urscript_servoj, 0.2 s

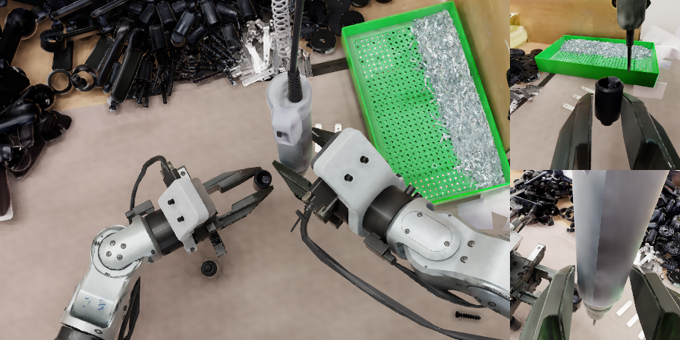R joints -65 -58 46 -27 80 29 -12, 312 15 191, 56 73 -38, 79 -62 -2, 38. L joints -19 38 -17 2 -31 -4 -41, 300 58 89, 52 -85 -12, -85 -52 -2, 19. Camera 142 8 852, 22 7 -97, 6 -100 -6
servoj([-1.1302, -1.0046, 0.8101, -0.4700, 1.3962, 0.5071, -0.2075]) # right
rq_move(137) # right
servoj([-0.3247, 0.6718, -0.2929, 0.0363, -0.5432, -0.0674, -0.7136]) # left
rq_move(195) # left

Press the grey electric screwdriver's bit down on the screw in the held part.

servoj([-1.1206, -1.0289, 0.7661, -0.3907, 1.3615, 0.4407, -0.1654]) # right
rq_move(255) # right
servoj([-0.3495, 0.8395, -0.2869, -0.0720, -0.5859, 0.2169, -0.6808]) # left
rq_move(255) # left
